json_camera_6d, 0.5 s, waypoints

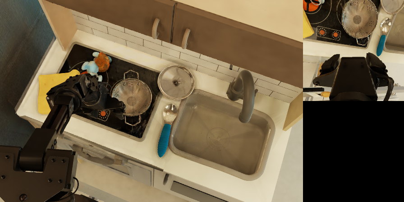R -96 25 851, 24 34 91, 96 3 -26, 52. Camera 989, 0 -34 -94
{"arm": {"position": [-0.096, 0.025, 0.851], "rotation": [0.117, -0.941, 0.317, 0.964, 0.031, -0.265], "gripper": 0.052}}

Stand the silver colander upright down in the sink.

{"arm": {"position": [-0.100, -0.002, 0.884], "rotation": [0.168, -0.932, 0.320, 0.951, 0.068, -0.300], "gripper": 0.036}}
